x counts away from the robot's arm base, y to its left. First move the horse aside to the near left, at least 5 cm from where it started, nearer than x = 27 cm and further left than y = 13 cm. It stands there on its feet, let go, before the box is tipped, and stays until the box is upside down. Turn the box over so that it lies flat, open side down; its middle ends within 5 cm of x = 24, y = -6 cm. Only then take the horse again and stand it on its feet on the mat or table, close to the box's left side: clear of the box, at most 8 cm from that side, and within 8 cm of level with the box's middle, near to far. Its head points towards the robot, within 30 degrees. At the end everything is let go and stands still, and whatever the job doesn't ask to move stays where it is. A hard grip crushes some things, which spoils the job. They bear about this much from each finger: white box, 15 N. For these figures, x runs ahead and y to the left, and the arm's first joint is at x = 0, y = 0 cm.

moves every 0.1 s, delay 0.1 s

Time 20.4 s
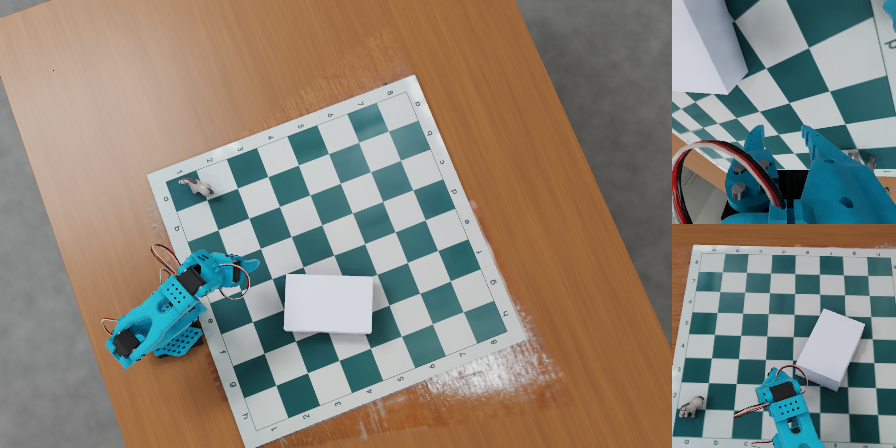C581 R456857290530590532405531502032

R476501522489458496500
R474501521489458495500
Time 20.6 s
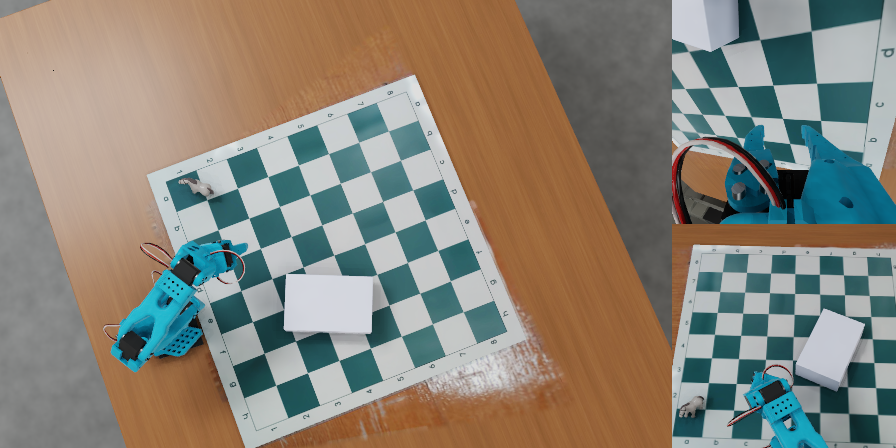C581 R452857294525591533408533478032

R473501521490457495500
R473502518491460495500
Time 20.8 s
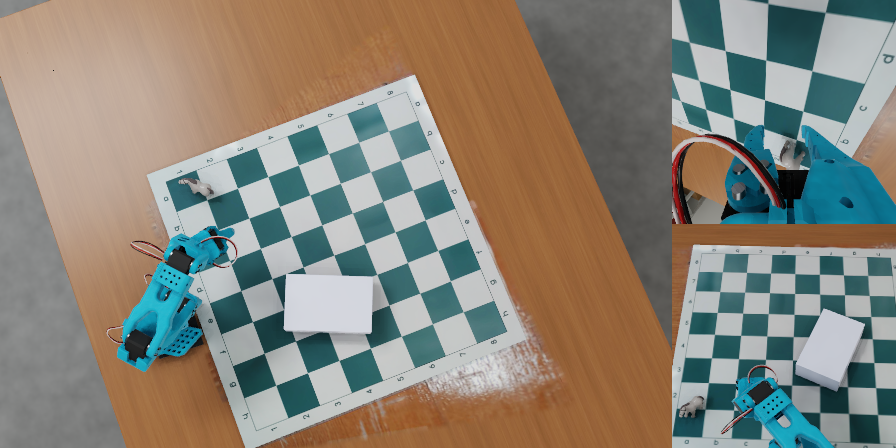C581 R445858299516593532426533442032

R474502517493464495500
R479501514495471496500
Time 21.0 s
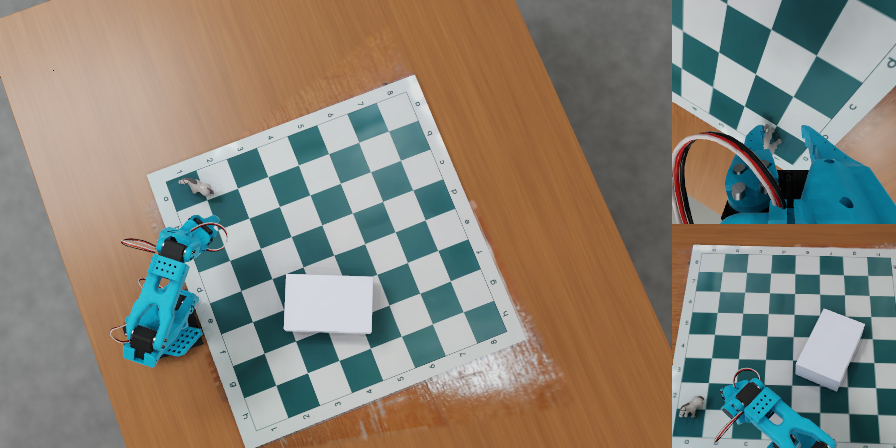C581 R441858301512594530440531427032

R483501511495476496500
R491500507498487498500
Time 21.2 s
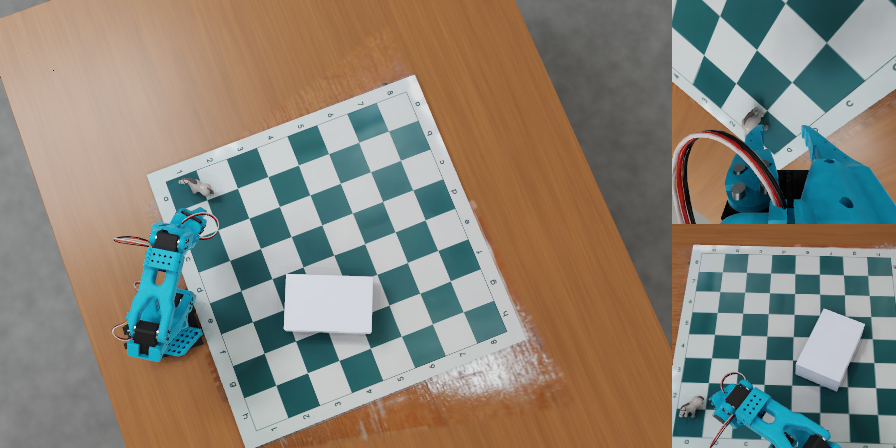C581 R436858304508596528460529413032

R497500503500496499500
hold
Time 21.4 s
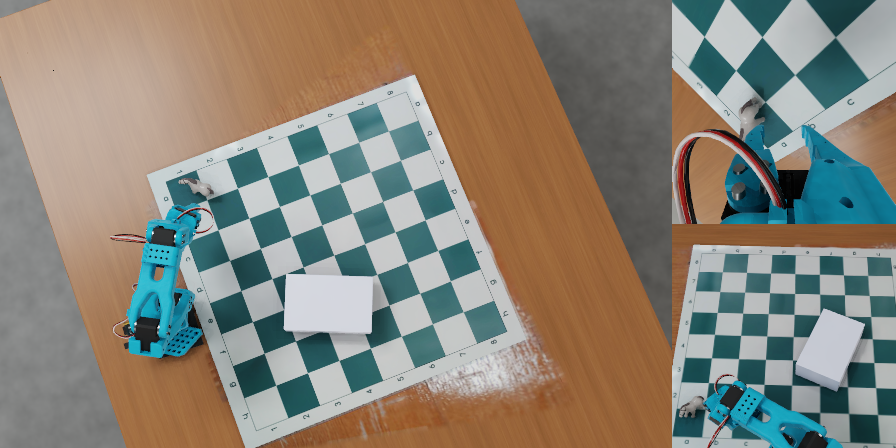C581 R436858305508596528463529412032

hold
hold
hold
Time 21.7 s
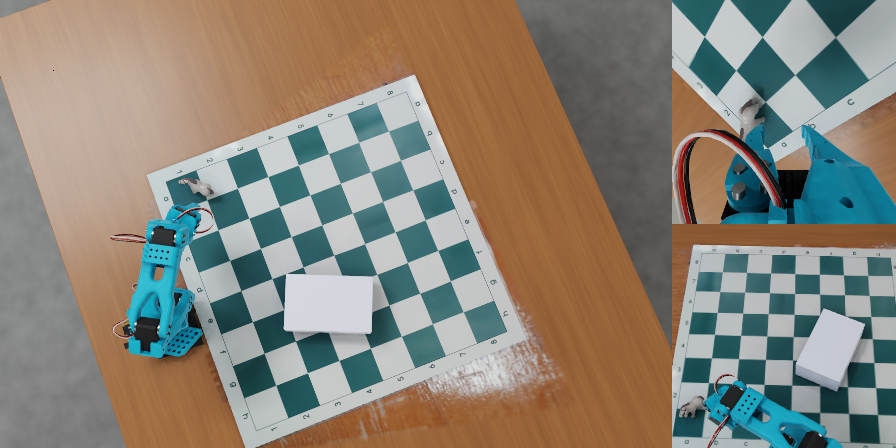C581 R436858305508596528463529412032

hold
hold
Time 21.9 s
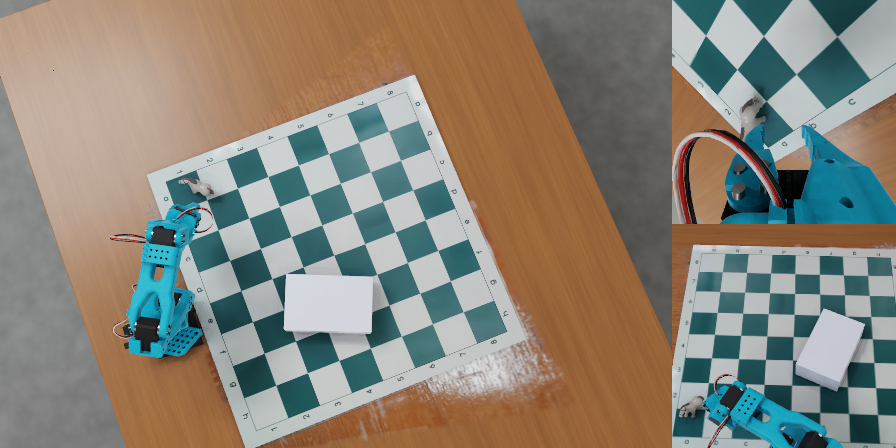C581 R436858305508596528463529412032

hold
R501501511494500501500
R502501522489500501500
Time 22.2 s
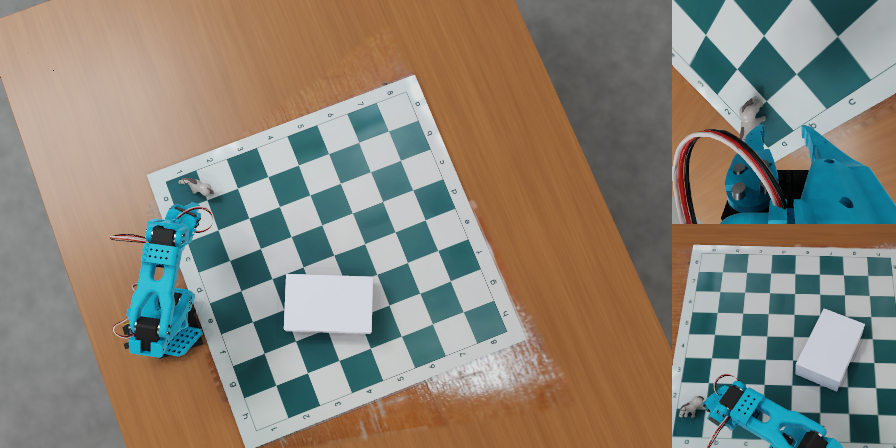C581 R436858306508596527463528411032

R503501528486500502500
R503502529484501502500
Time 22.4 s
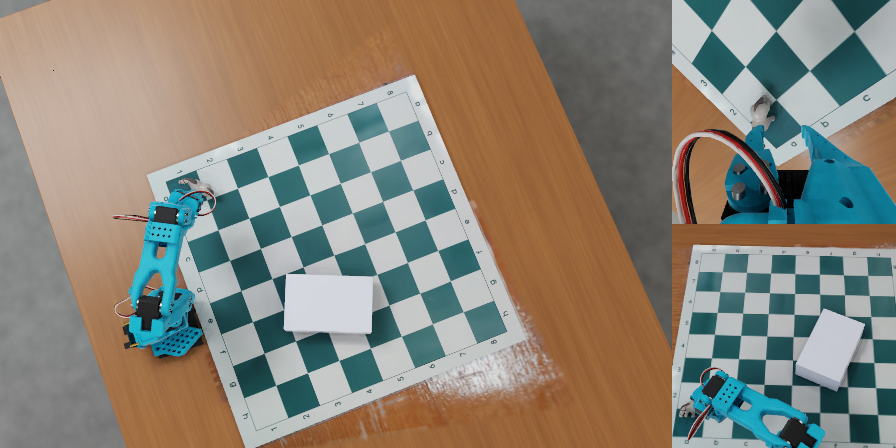C581 R437859313506599516463517409032

R502505522488501502500
R502508515491501501500
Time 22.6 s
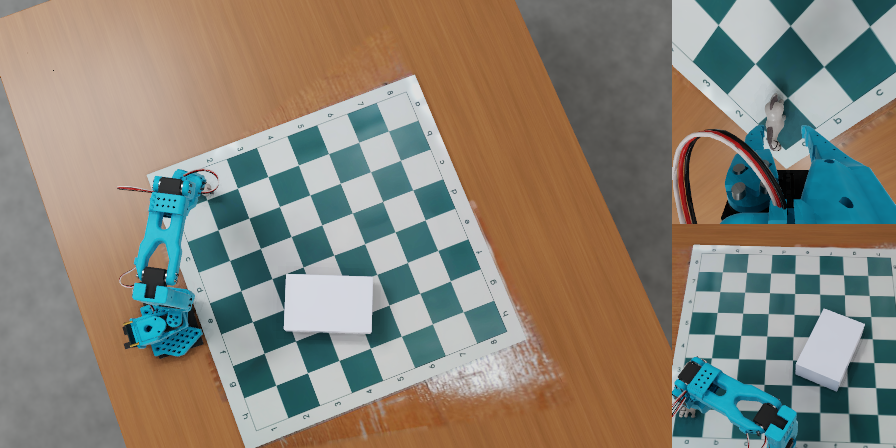C581 R437860318505600507463508408032

R501516506493500501500
R501523500495500501500
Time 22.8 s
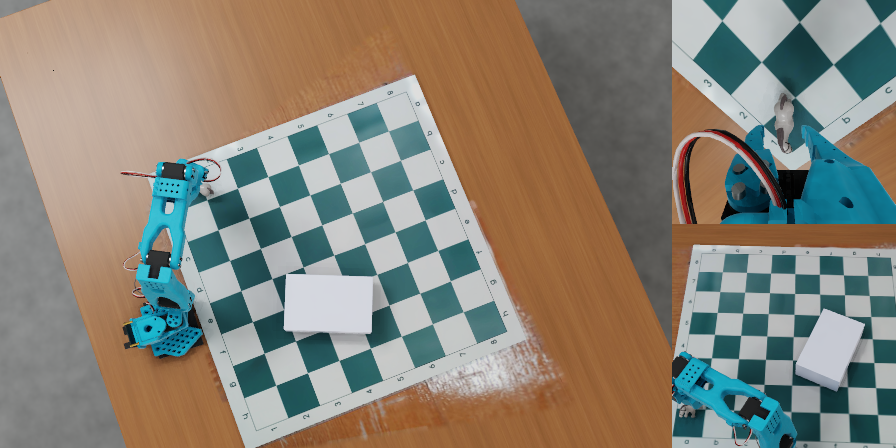C581 R437861320505600503463504407032

R501522498497501500500
R501519498497501500500
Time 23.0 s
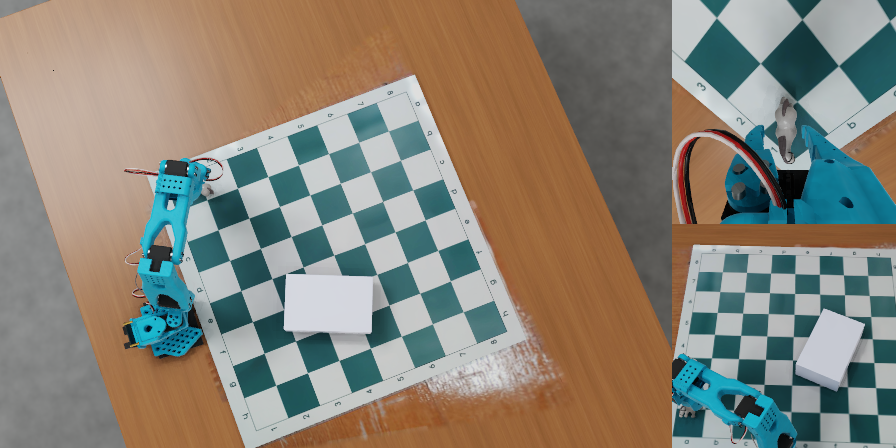C581 R438866320504600500463502407032

R501510501498501500495
R502504503499501500495
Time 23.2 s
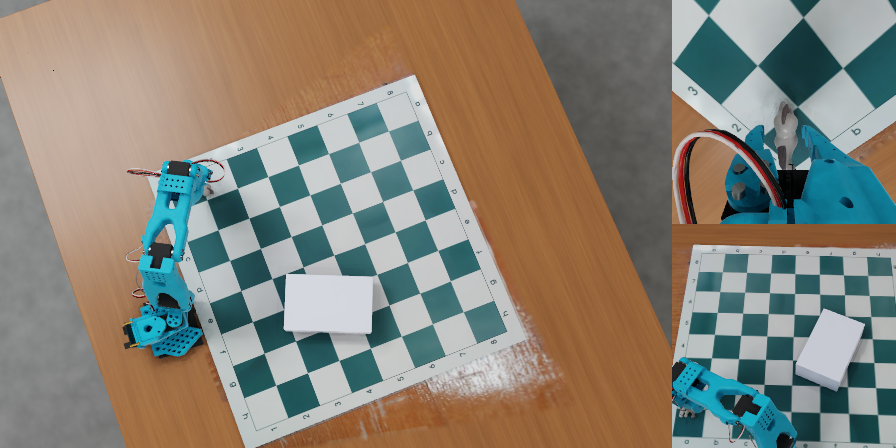C581 R438869320504600499462500407032

R502501503500501500489
R502500502500501500489
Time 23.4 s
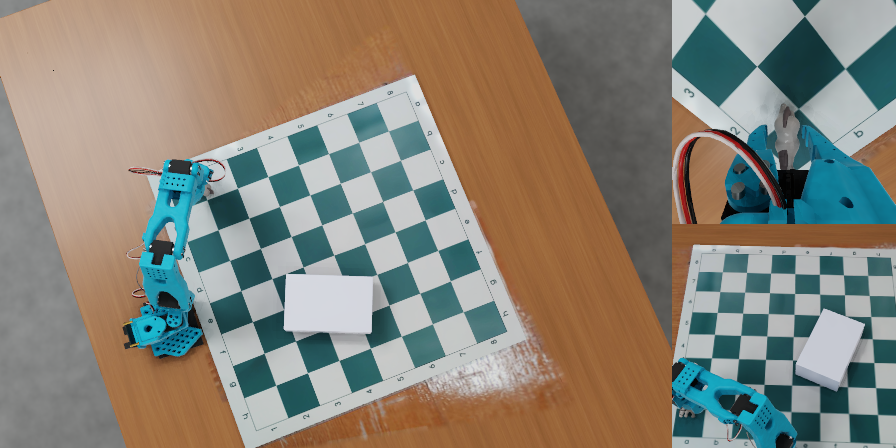C581 R438870321504600498462500407027

R501500500499501500489
R501499500499501500489
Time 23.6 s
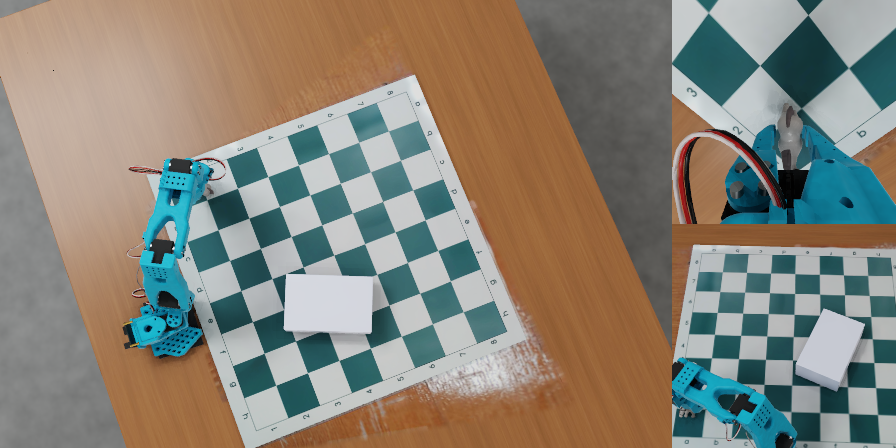C581 R438870321504600499462501407019

R501499499499501500490
R501500499500501500491
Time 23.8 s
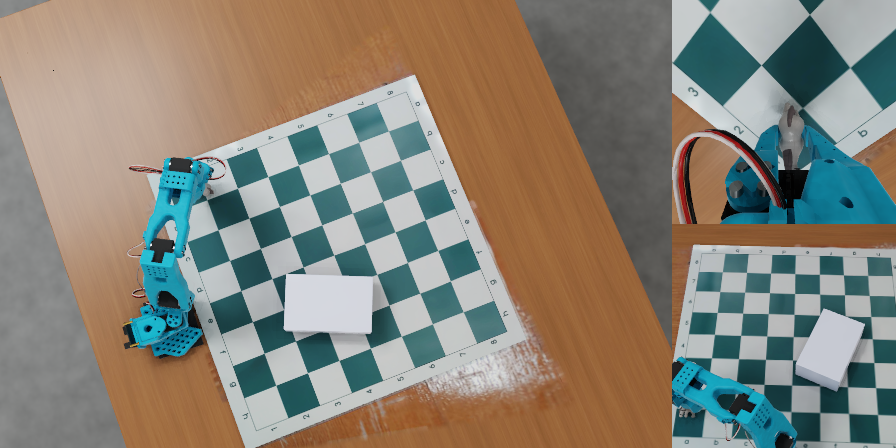C581 R438870321504600499462500407018

R501500499500501500495
R501499500500501500495
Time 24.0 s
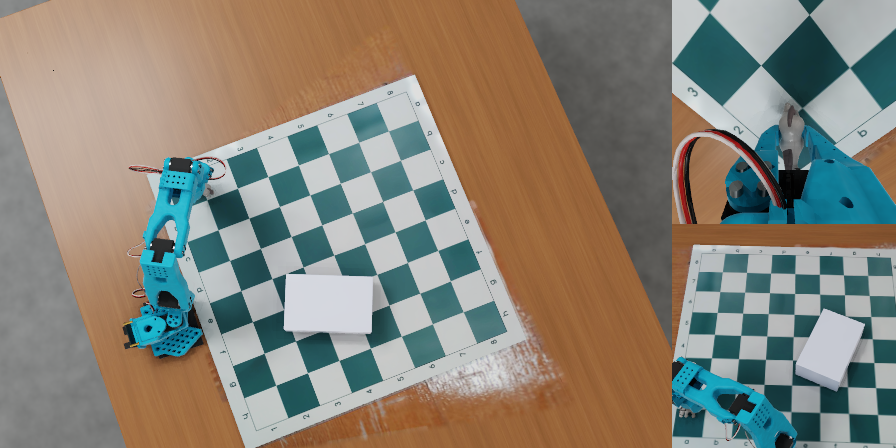C581 R438870321504600498462500407018

R504490499500499500495
R508482497500497500505
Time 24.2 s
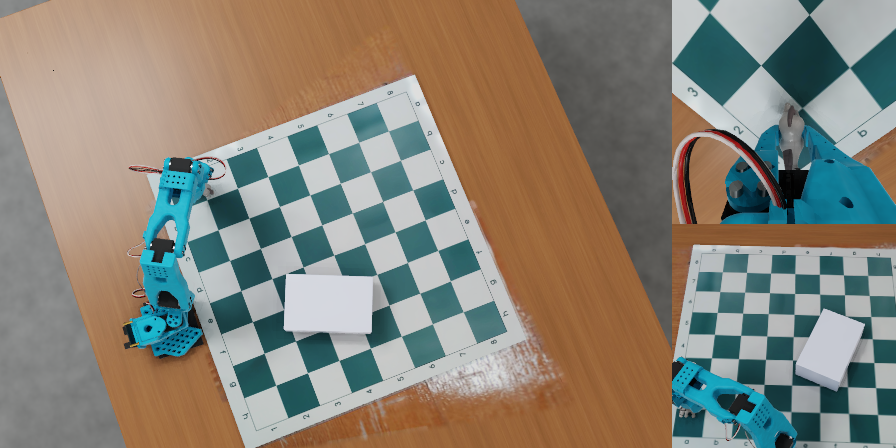C581 R438870321504600497463499407018

R526480494501491500500
R540482490501486501500
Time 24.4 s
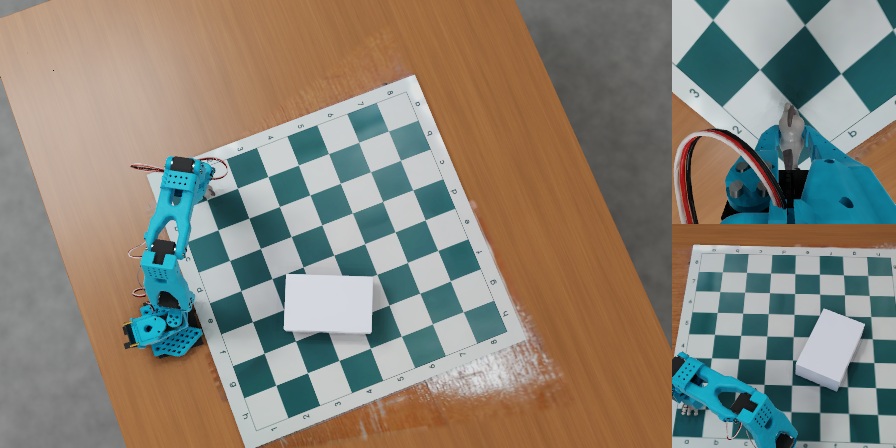C581 R440867320503600496468497405018

R551488484501482501500
R555493481502478500500
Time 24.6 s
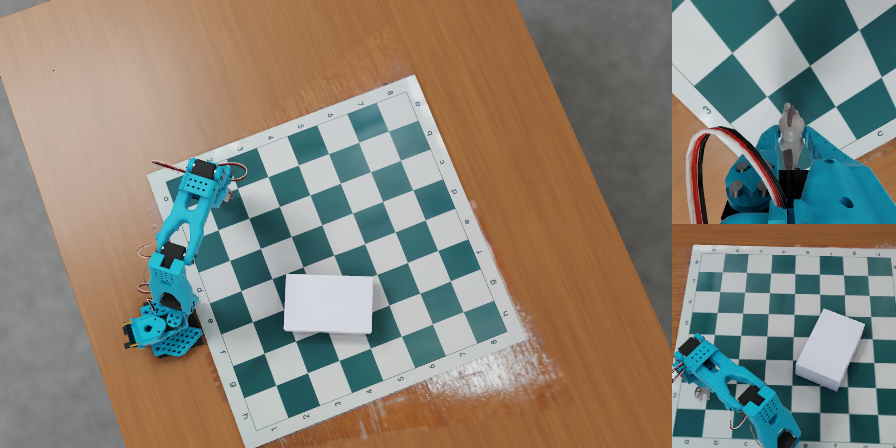C581 R452863317502600497484498401018

R555498474501478500500
R551501470500476500500
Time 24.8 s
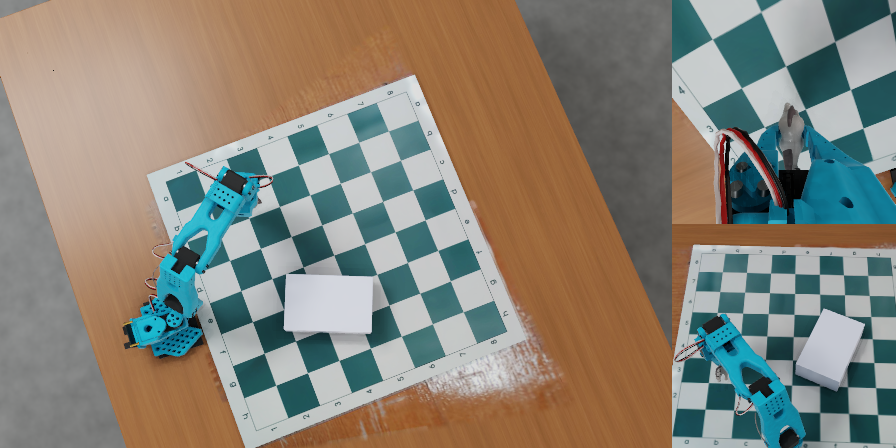C581 R461862313503600500497500400018

R543502469500478500500
R536503470501481499500
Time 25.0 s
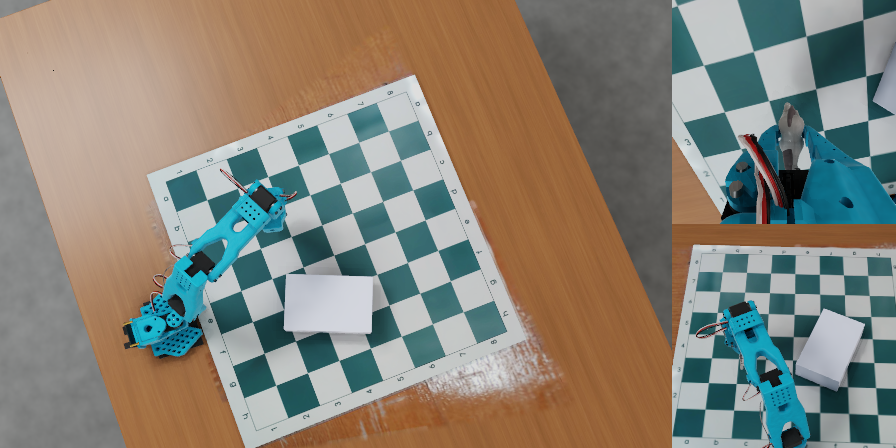C581 R473862305503600501520500402018

R528505475500485499500
R523505480500488499500
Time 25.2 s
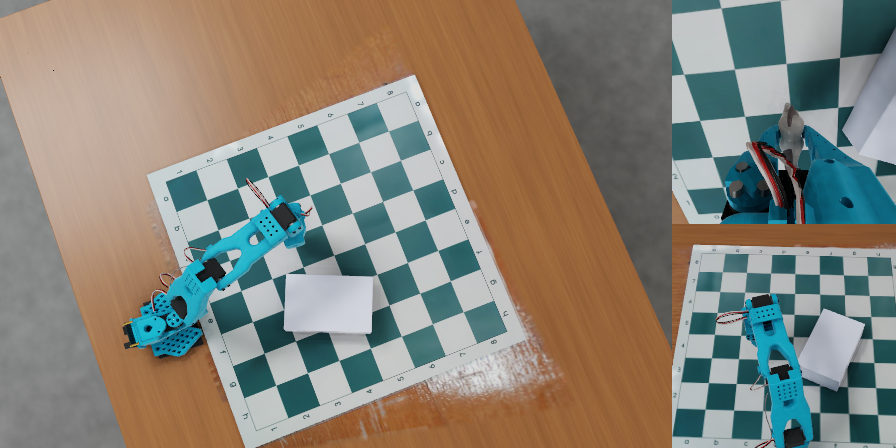C581 R479863300503600501531500405018

R514509488500492500500
R508514493500497500500
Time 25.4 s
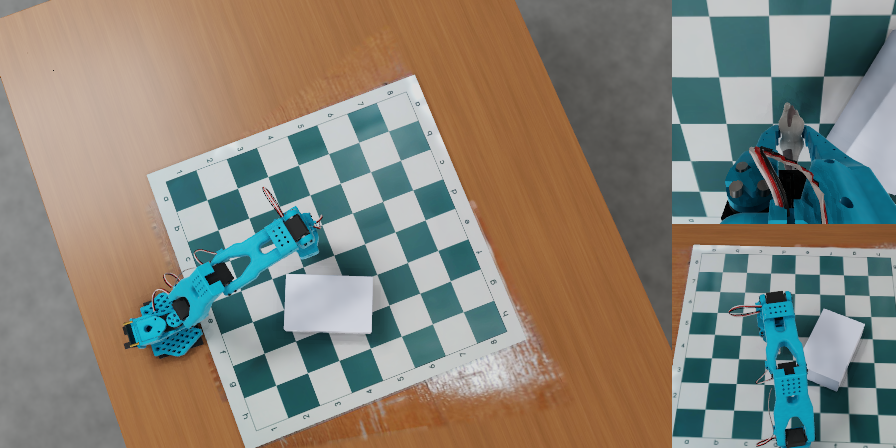C581 R482865297502600501538500407018

R503515497
R501515498
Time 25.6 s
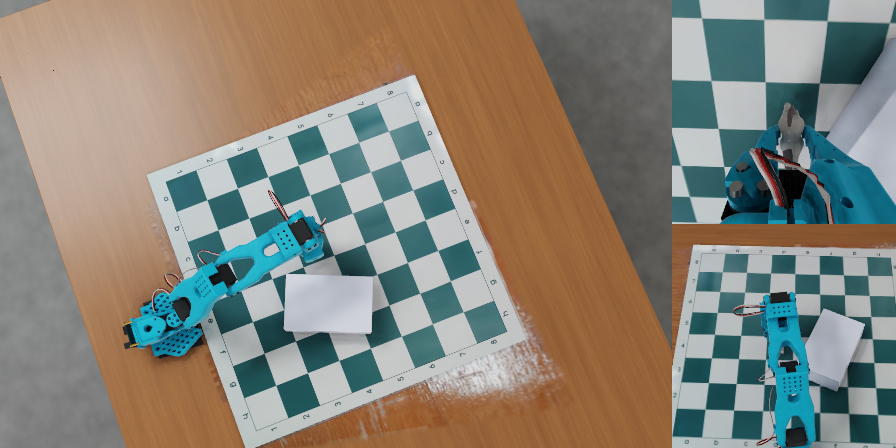C581 R483866297503600502539501408018

R501509497500501501514
R502503496500501500509
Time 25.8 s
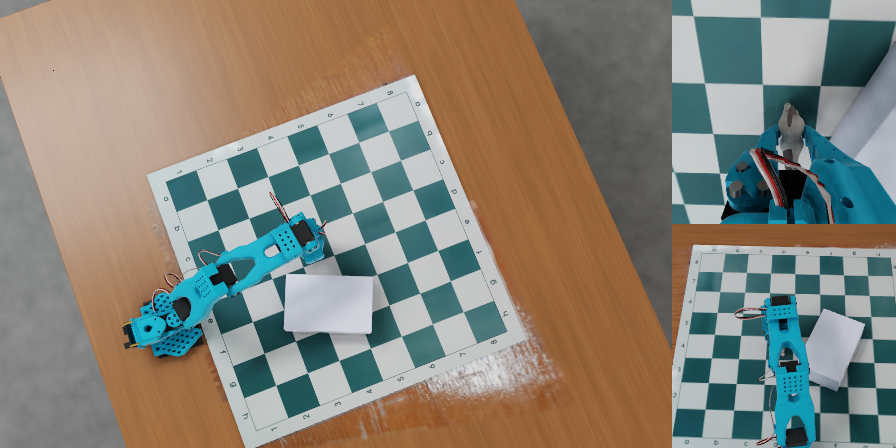C581 R483869296503600502539501408020

R501501497500501500506
R500501498
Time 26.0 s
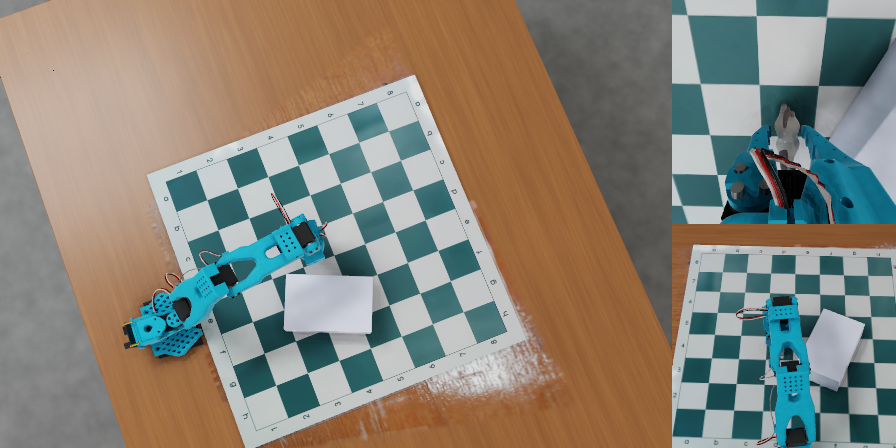C581 R483870296502600502538500408026

R501501499
R501501499
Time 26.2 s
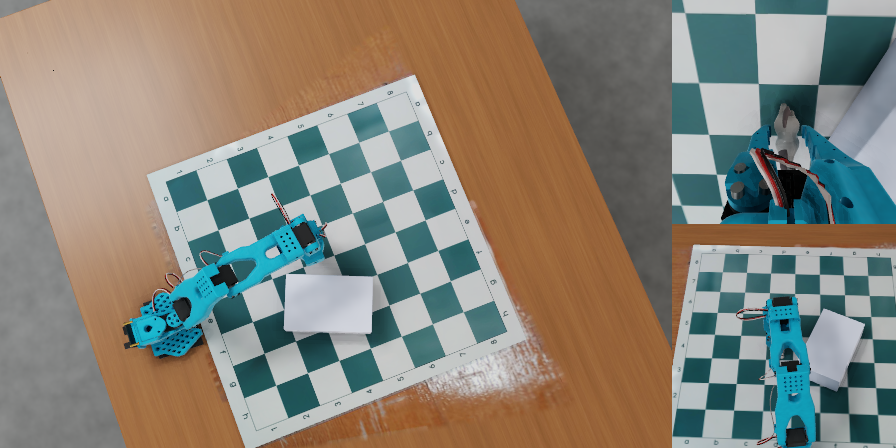C581 R483870296502600502538500408026

hold
hold
hold
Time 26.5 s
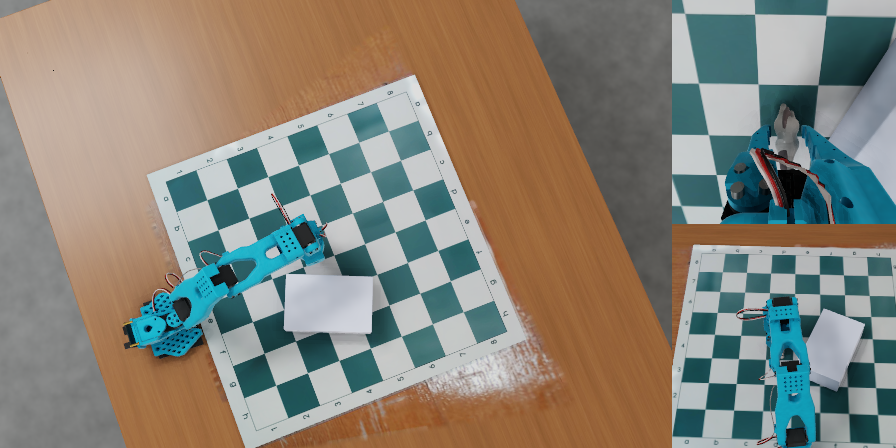C581 R483870296502600502538500408026

R501493498501501499508
R502485496501502498508
R500478496502501496507
